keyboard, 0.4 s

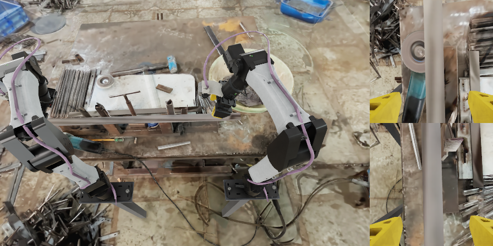R 92 604 439, -44 89 4, -1 -4 100, 63. L -541 609 428, -41 91 3, 0 -3 100, 64. Camera 849, -2 85 52, 100 3 0

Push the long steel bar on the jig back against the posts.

R> a1
